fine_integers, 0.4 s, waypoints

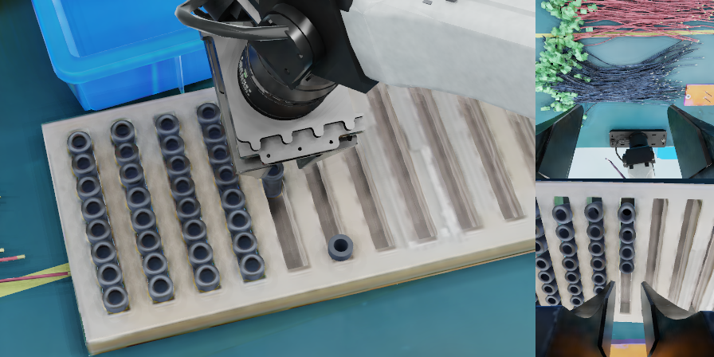R 359 -133 66, 38 0 -92, -6 -100 -2, 26. L 276 344 317, 50 -1 -87, -1 -100 0, 87. Camera -57 18 821, 46 -16 -87, -32 -95 1
35902,-13346,6554,-30683,914,-6125,2566,27568,34373,31682,30298,-127,8093,8700

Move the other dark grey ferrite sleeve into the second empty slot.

37036,-13571,5852,-30815,1190,-5811,2489,27561,34369,31684,30297,-130,8092,8700
